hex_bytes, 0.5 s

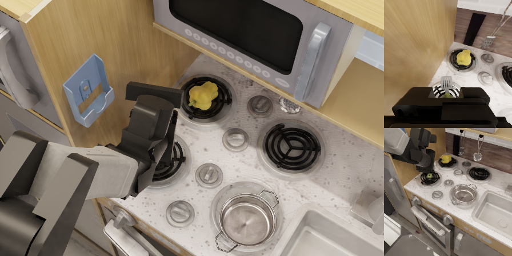R -62 877 473, 14 67 73, 98 0 -19, 15. Camera 920, 0 86 51, 100 0 0

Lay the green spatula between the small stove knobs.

80F8057FE80080C80AFFF
